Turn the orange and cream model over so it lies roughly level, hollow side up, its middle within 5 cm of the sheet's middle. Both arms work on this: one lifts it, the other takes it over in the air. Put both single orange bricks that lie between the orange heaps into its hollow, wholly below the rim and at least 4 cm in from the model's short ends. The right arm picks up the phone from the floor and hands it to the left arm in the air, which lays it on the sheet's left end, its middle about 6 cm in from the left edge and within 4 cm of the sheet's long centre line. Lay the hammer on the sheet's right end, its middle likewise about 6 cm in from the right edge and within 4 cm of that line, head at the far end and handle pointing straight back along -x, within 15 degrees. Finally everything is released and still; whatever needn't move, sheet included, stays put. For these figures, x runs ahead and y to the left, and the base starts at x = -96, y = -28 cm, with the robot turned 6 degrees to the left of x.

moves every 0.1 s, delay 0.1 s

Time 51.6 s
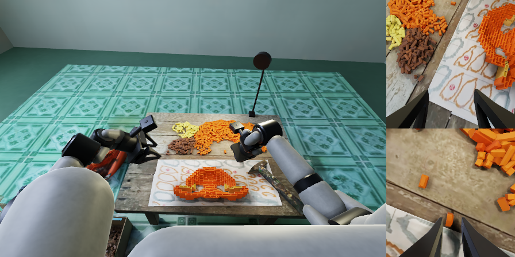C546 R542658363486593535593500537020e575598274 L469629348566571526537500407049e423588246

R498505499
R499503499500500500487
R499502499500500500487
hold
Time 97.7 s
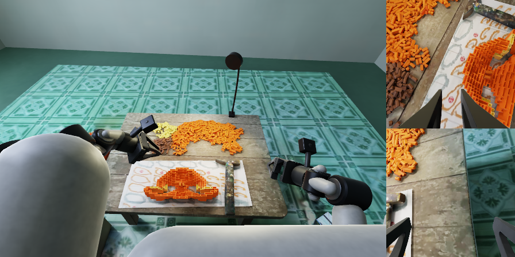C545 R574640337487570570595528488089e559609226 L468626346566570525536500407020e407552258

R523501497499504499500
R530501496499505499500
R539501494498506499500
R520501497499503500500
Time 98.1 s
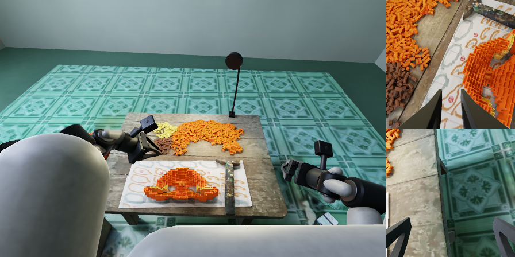C545 R587641334494572569595526481089e561608226 L468626346566570525536500407020e407552258

R521500498499503499500
R529500496499504499500e514497501
R538500494498506499500e517496502
R524501497499504498500
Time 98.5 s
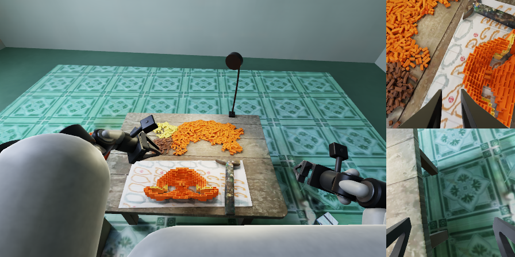C545 R597641332497573568593526476089e564608227 L468626346566570525536500407020e407552258

R523500498499504498500
R532500496499506499500
R540500494498507498500
R522499498499503499500
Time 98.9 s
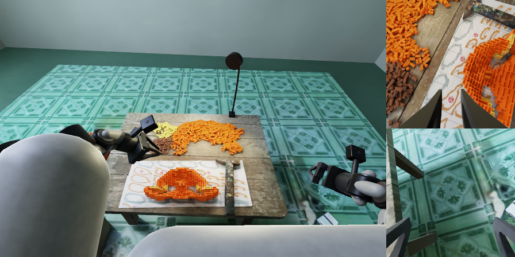C545 R609641330505575566592523468089e567607228 L468626346566570525536500407020e407552258

R520499498499503500500
R530500496499505500500
R539500494498506498500e517494504
R522499498499503499500e514495501
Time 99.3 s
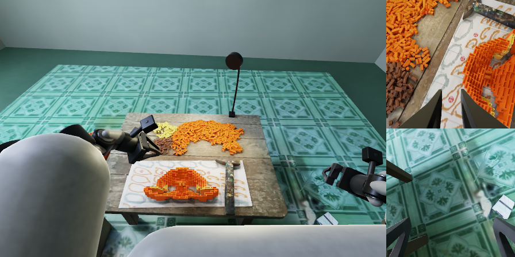C545 R619642328507576564590523463089e571606230 L468626346566570525536500407020e407552258

R525499498499504498500
R533500496499506498500
R541500493499507498500
R524498498500504498500
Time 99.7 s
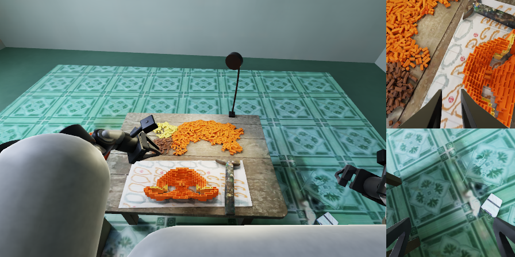C545 R631643326513577562587521456089e576604232 L468626346566570525536500407020e407552258

R522503499499504499500
R530509496498507498500
R537513494498508498500
R530519495498508498500
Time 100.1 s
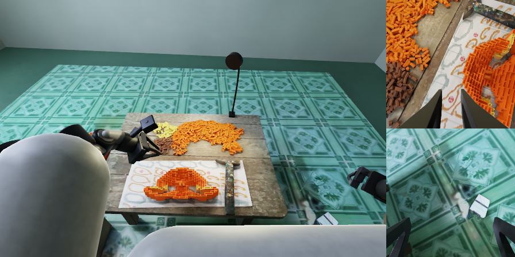C545 R640647324518579559584519449089e578603235 L468626346566570525536500407020e407552258

R527524495498509497500
R522528496498510497500
R513533497497509498500
R506535499497508499500
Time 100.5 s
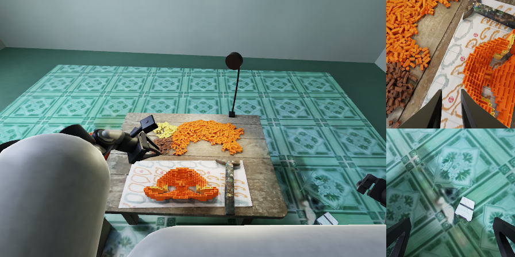C545 R650658321528579554577515438089e578603240 L468626346566570525536500407020e407552258

R504535499498508499500
R503520500499505499500
R501521500498505499500
R503528500498507497500
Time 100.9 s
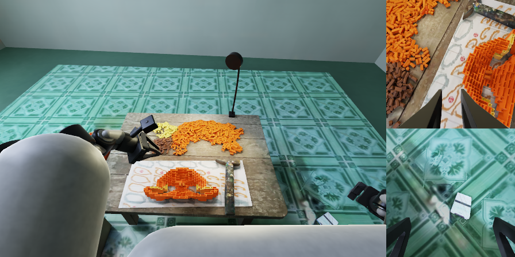C545 R652669321533580550572513432089e576604245 L468626346566570525536500407020e407552258

R500537499498508498500
R497524499498504500500
R500522498498505499500
R505525501499506497500
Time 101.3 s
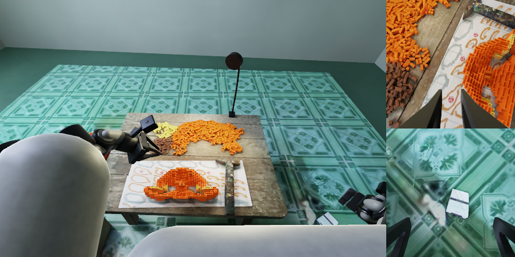C545 R652680320538581545566511426089e575603251 L468626346566570525536500407020e407552258

R501535499497507499500
R497522500498505500500
R500518502498505498500
R504524505499506497500
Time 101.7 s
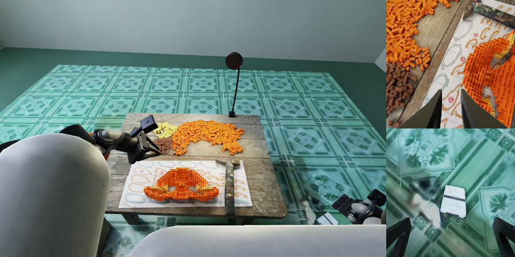C545 R651693320542581540560509420089e578600260 L468626346566570525536500407020e407552258

R502533501497507499500
R504521502499504498500
R505518500500504498500 L502502502
R507512503500504497500
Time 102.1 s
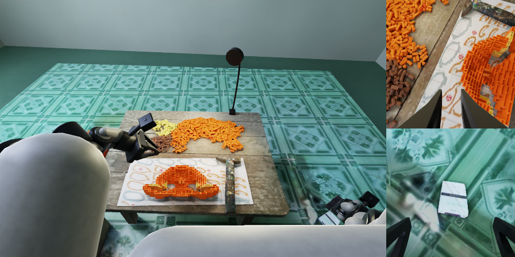C545 R653702324544582537557507418089e586597273 L471627347566571525537498407020e410552258

R504521497498505498500e508520500 L501497501
R502520499498504499500e508519501
R505523494498505498500
R509517494498504498500
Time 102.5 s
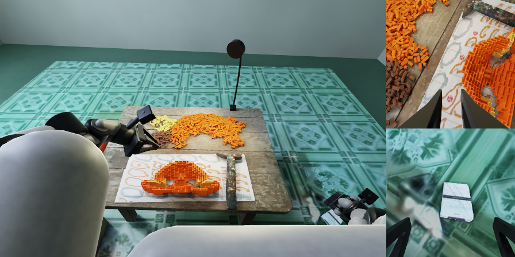C545 R651703321547582533552505415089e586597271 L470621345567570525536498407020e407548258

R504514498 L500497500
R503515499499504499500 L500497499
R504518498498505499500 L501496500
R502521498498505499500 L500497501
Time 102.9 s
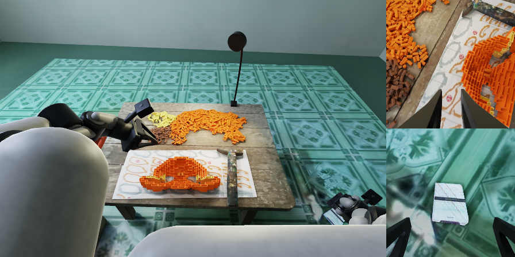C545 R654698326549582531550503413089e587594277 L471611350566570526537499407020e408540261

R500520498499504499500
R499517498499503500500
R500513498 L501496499
R501510498499503499500 L501495500
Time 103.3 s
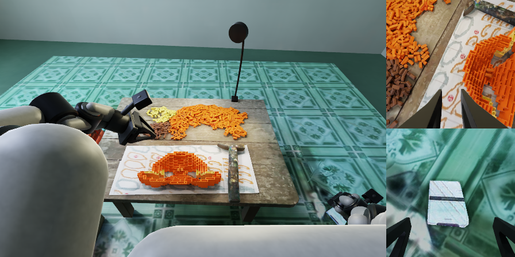C545 R654700322550582529548502412089e587596273 L470608345566570526538499407020e408537256

R501509498499503499500 L501496499
R500510499499503500500 L501498499
R500509499499503500500
R501506499
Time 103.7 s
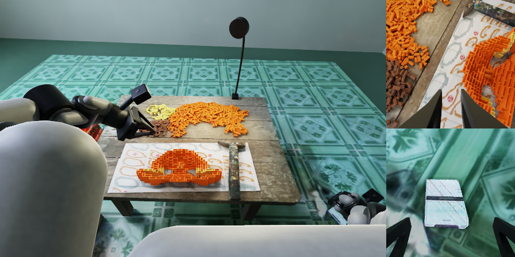C546 R653698323551582527546501411089e586593275 L469602347566571526538499407020e408532257

R500504499
R500502498 L500497500
R500501498 L500497500
hold
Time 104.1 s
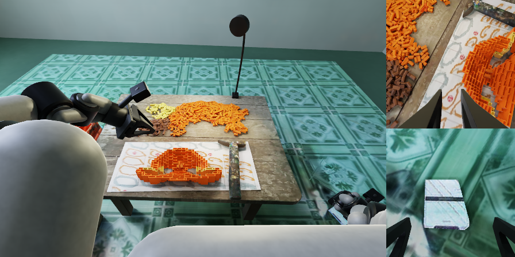C545 R654697320551582526545501411089e587593273 L470601344566571526538499407020e409531253

hold
hold
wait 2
R499511503501499500500
R499513504500500500500
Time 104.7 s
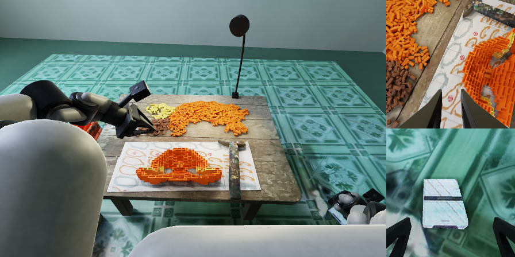C545 R654698320551582526545500411089e587595273 L470600343566570526538498408020e409531253

R498520507 L500504500
R499521509500499499500 L500505499
R500517507 L500502500
R499516505
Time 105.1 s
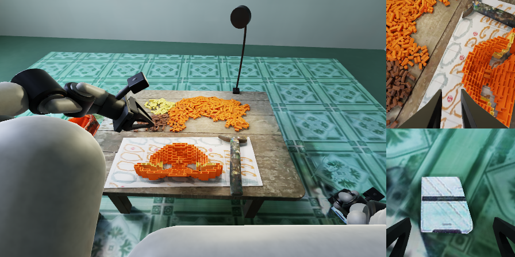C545 R654700324552582525543500410089e587596277 L471597349566571525537499407020e409529258

R500514504 L500498499
R500513504 L500495500
R500511503 L500497500
R500507503
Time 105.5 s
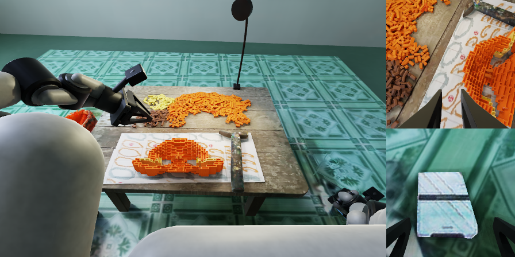C546 R653700324552582525543500410089e586597276 L469593348566571526537499407020e408527256

R500507503 L501498500
R501507502 L500497500
R501508502 L500498500
R501507502
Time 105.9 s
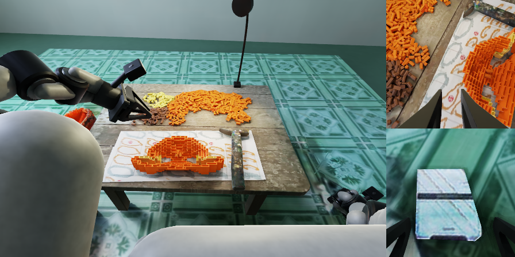C545 R655698325552582525544500410089e587595277 L471588348566571526537499407020e410523256

R501505502
R500503502500500500460
R500502501500500500460
R500501501500500500466
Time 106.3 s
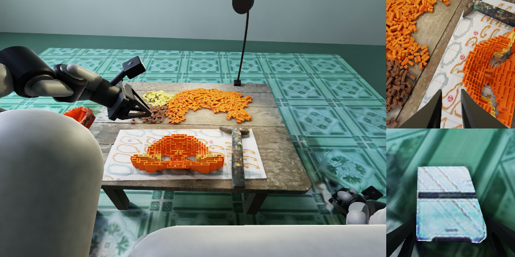C546 R652695326552582526545500411075e585592277 L468584348566570526538499407020e409519255

R500501500500500500467
R500501500500500500467
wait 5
R500498500
R499496499
R497491498e510461538
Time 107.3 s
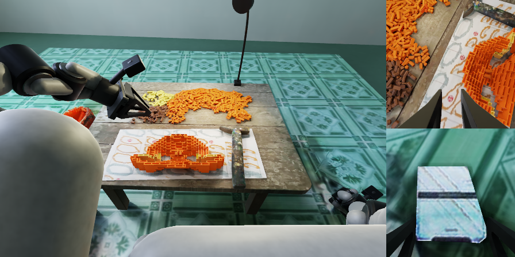C546 R652694327552582526545500411075e586588281 L469583348566570526538499407020e409519255

R496487497e512451546
R495478501e511450541 L499502500
R498474506
R503482508503499499490
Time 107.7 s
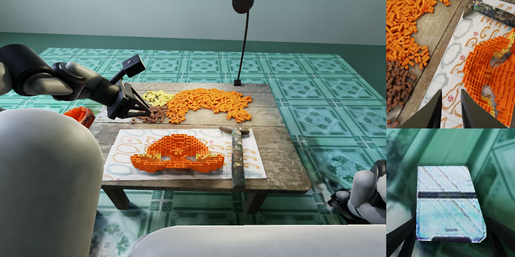C546 R648690324551583524545499411075e588576291 L468583348566571526538499407020e409519255

R505492506
R504500500
R502502499
R502502498
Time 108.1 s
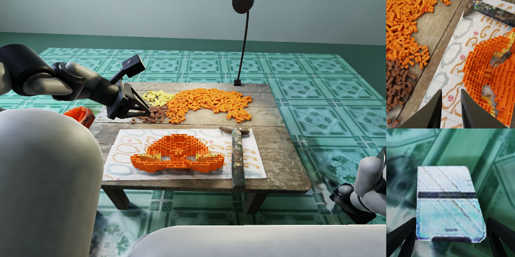C546 R649687326551582526545500411075e589572293 L468583348566571526538499407020e409518255

R502501499
hold
hold
hold
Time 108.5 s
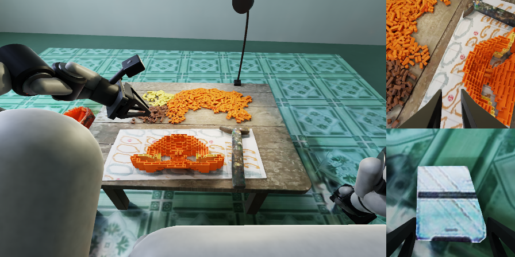C546 R649687325551582526545500411075e589572294 L468583348566571526538499407020e409518255

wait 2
R501492506
R501483513
R503474522
R504470527
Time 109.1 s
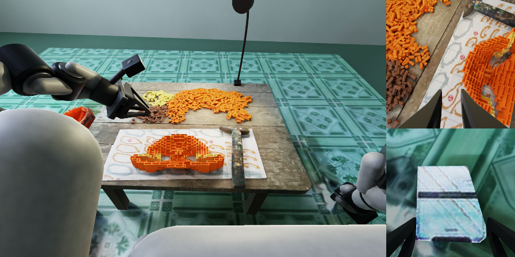C546 R649683329550582526545501411075e589568295 L468583348566571526538499407020e409518255

R503480516
R500493504
R499500496
R499501495
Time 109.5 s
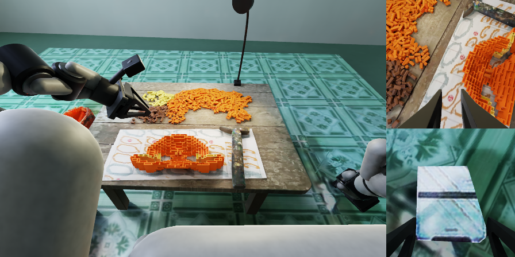C546 R650677335551581528546502411075e590564297 L468583348566571526538499407020e409518255

R499500496
R499499498
hold
hold
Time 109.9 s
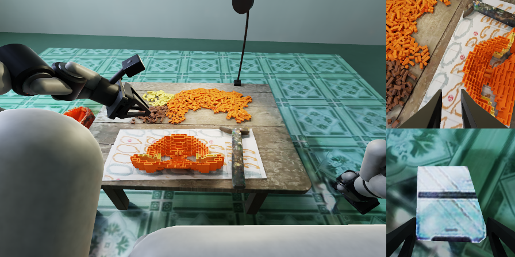C546 R650678333551582527545501411075e590565297 L468583348566571526538499407020e409518255

hold
R500499501e500499500
R502499504e500501499
R504500507502499501490e501504497
R508499512503498501490e501507495
R510499514504497501490e502509493
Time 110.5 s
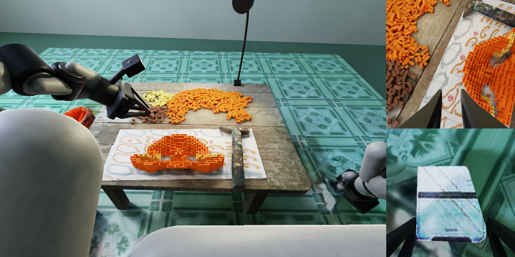C546 R651679335550582527546501411075e590567296 L468583348566571526538499407020e409518255

R513498517505497501490e503511491
R513498517504496501490e503513490
R514496518505495501490e503515488
R515494518505494501490e503515487
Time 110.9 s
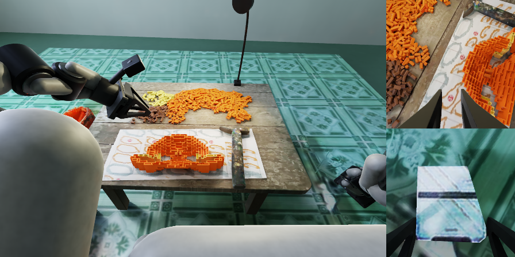C546 R655678342547582534551507414075e591572292 L468583348566571526538499407020e409518255

R516491517505494501490e503516485
R516488516505493501490e504517483
R514486514504492501490e503517482
R512483513504492500490e502518481
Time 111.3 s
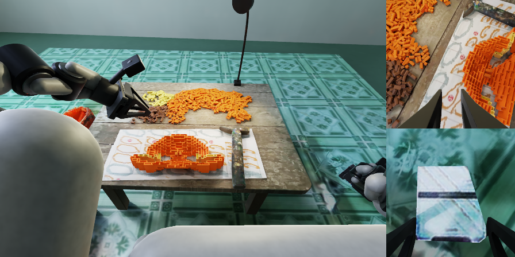C546 R661675347541581542559511420075e592579286 L468583348566571526538499407020e409518255

R510481512504492500490e503518478
R505480510503491500490e504515478
R505477505502490499490e503516477
R504473503502490498490e501516476
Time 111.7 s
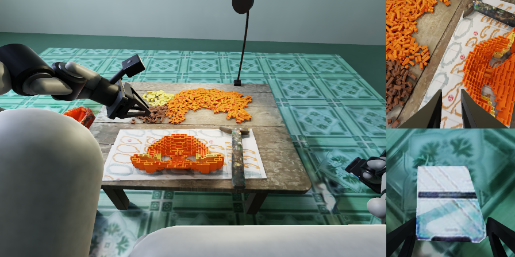C546 R663667352536579550568514428075e592587277 L468583348566571526538499407020e409518255

R501474499500490498490e501514476
R496473498500490498490e501512477
R493472498500490498490e500512476
R491472495499491497490e500510476
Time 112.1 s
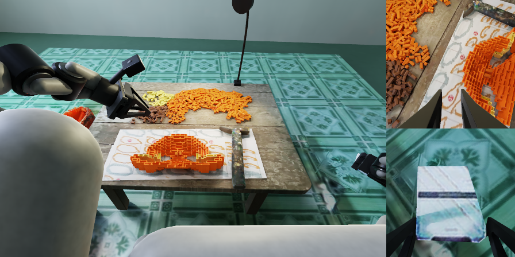C546 R661657351530579553578511439075e592593268 L468583348566571526538499407020e409518255

R489474492498491497490e500509477
R486475492498491497490e500508478
R485477491498491497490e499507479
R484479491498492498490e499506480
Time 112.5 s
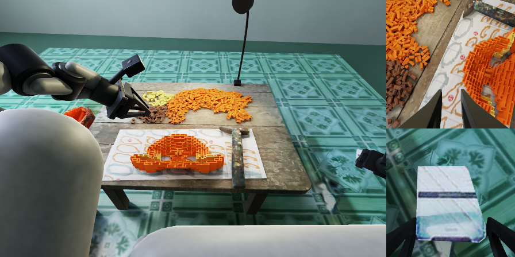C546 R655648348527580554586506449075e592596259 L468583348566571526538499407020e409518255

R485480490498493498490e500504482
R486482491499494498490e500503484
R487484493499495498490e499502486
R489488494499496499490e499501490
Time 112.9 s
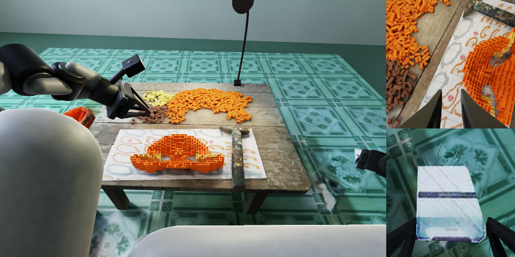C546 R649642344525581552590501456075e592598253 L468583348566571526538499407020e409518255

R491490496500496499490e499501492
R496491498e500500495
R499494499e501499498
R501495500
